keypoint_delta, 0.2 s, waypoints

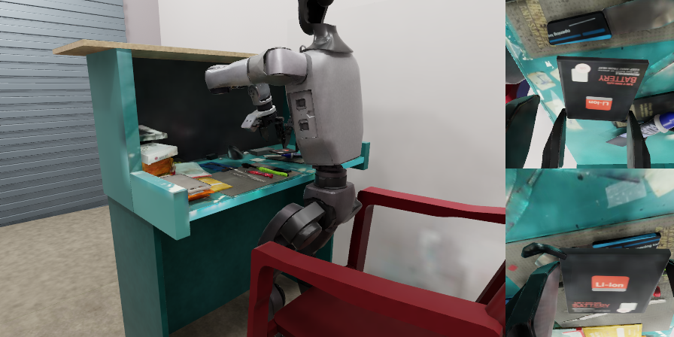R 130 204 1058, -27 94 -19, 55 -1 -83, 58. L 71 173 1024, 28 94 19, -56 0 83, 81. Camera 276, 0 25 97, 100 0 0

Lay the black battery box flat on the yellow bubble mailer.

R498499501507498488489500515 L501499501498500504502500496
